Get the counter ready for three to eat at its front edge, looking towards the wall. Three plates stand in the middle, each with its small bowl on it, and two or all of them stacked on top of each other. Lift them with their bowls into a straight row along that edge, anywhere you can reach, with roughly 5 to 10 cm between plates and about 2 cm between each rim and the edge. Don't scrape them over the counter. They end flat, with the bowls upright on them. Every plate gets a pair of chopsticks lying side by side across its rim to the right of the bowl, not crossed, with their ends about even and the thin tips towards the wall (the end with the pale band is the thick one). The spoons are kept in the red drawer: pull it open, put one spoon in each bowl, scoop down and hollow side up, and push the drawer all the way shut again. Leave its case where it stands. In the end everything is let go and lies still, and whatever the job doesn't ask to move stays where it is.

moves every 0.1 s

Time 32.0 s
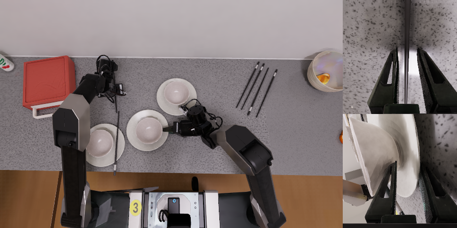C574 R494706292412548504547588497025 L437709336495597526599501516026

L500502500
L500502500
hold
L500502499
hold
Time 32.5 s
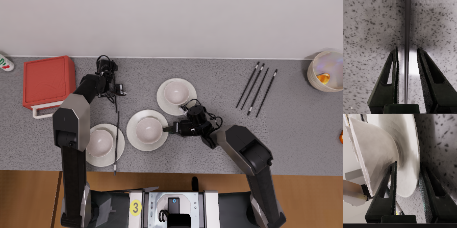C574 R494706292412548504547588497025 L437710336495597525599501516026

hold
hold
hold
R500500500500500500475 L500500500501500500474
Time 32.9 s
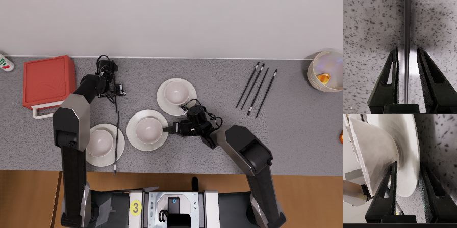C574 R494707292412548504548588497019 L437710336495597526599501516020

R500500500500500500475 L500501500501500500474
R500499500500500500488 L500501500500500500486
R500498500500500500494
R500499500500500500494
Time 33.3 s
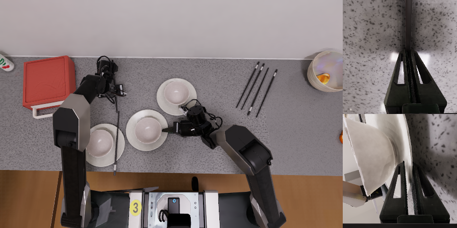C574 R494707292412548504548588497007 L437710336495597526599500516005

R500499500500500500494
R500496500500500503494 L500493500
R500491500500500506494 L500486500
R500486501501500511494 L501475497
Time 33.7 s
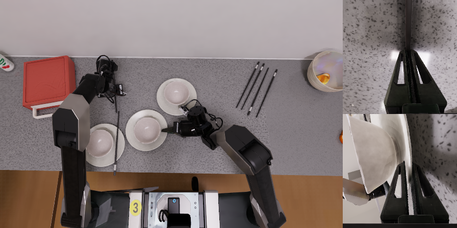C574 R494706291410544504544590496006 L437708335495597524599501516005

R500482501501500514495 L502467494
R500477503503500513495 L503467493
R500475504504500511495 L503471494
R500479504504499507495 L502485496
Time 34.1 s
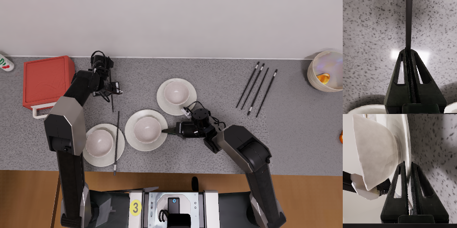C574 R494703290406534504534594493006 L436697333495597525599501516005

R499483505505499505495 L501494499
R499486505505499504495 L502499500
R499486505504499504495
R499486505504500504495
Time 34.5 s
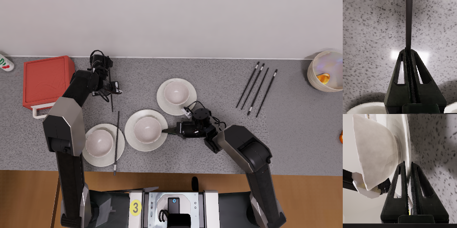C574 R494702290406533503533594494006 L436696333495597526599500516005

R498486505504500503495 L502500499
R499489504504500503495
R499493502502500502495
R500497501
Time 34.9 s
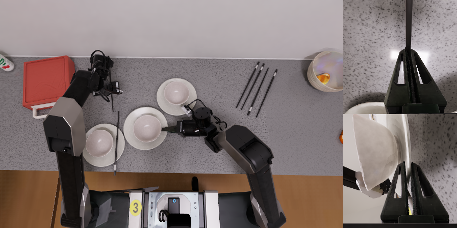C574 R494699291405530504530595497006 L437696332496597526599500516005

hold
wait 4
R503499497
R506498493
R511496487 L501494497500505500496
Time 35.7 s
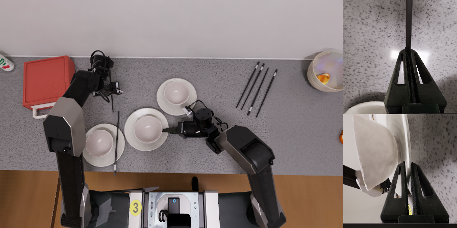C574 R495699290405530504530595497006 L437696332495597525599501515005

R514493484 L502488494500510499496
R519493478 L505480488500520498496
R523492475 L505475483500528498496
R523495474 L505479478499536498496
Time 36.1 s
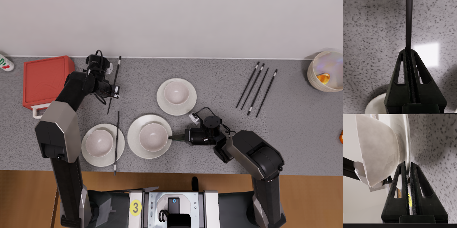C574 R502695281404529504529596498002 L441689327506596526598499480005

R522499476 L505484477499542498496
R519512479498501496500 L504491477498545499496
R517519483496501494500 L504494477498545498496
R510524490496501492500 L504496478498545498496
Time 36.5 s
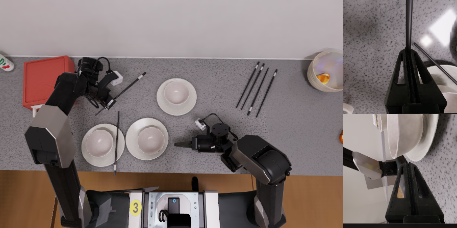C574 R507695275404529504529596502000 L443686318521597514564497423005

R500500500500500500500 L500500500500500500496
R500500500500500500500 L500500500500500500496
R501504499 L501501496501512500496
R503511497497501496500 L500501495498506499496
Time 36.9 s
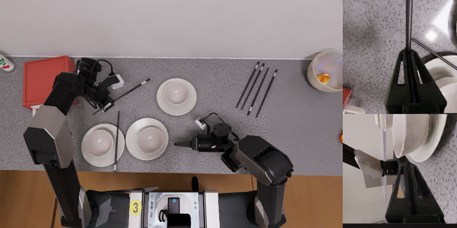C574 R507692275404526504526596505000 L443685317522597512558497418005

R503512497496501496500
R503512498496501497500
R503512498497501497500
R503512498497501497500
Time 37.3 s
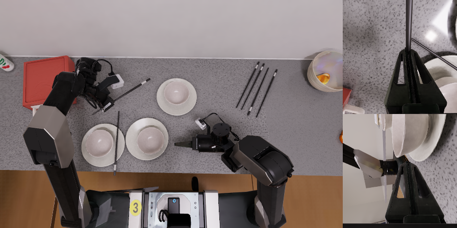C574 R507693275404527504527596505000 L443685317523597512558497418005

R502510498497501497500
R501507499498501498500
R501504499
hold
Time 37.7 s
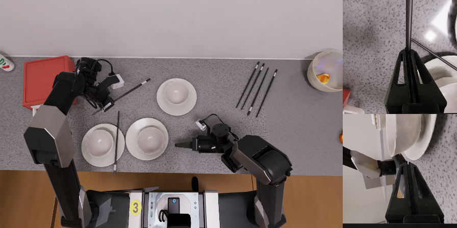C574 R507695275404529504529596502000 L443685317523597512558496418005

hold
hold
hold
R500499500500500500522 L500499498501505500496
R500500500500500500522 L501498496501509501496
